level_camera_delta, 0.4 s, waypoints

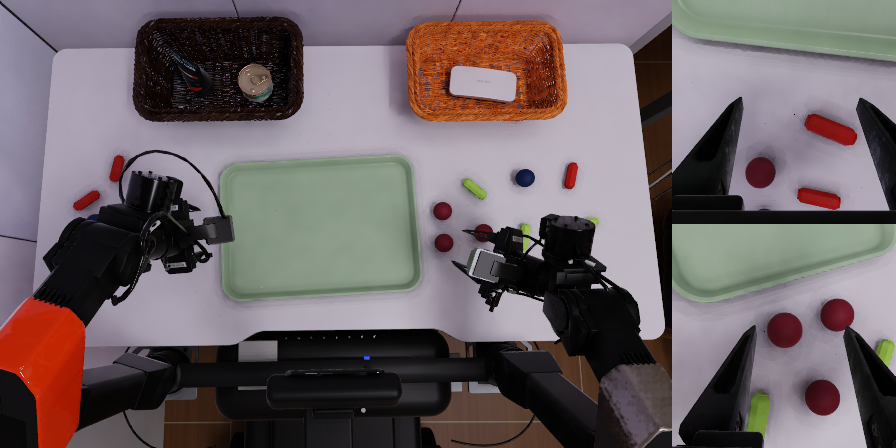R 221 772 75, -64 65 40, 29 -28 92, 54. L -239 789 106, 20 95 23, 12 22 -97, 71. Camera 874, 0 99 15, 100 0 0

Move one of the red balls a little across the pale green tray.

R490545518483485502499 L507565508474507508499
